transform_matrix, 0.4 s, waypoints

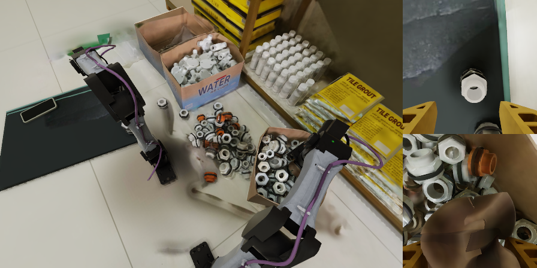R 451 -74 161, 31 -3 -95, 6 -100 5, 55. L -65 562 137, 5 20 -98, 97 -26 0, 47. Camera 33 -87 784, 22 41 -89, 89 -46 1
right matrix: 0.948 0.063 0.313 0.451 0.075 -0.997 -0.028 -0.074 0.310 0.050 -0.949 0.161; gripper: 0.055
left matrix: 0.253 0.966 0.047 -0.065 0.946 -0.257 0.195 0.562 0.201 -0.005 -0.980 0.137; gripper: 0.047

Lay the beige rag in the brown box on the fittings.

right matrix: 0.920 0.079 0.383 0.467 0.075 -0.997 0.026 -0.068 0.384 0.005 -0.923 0.135; gripper: 0.051
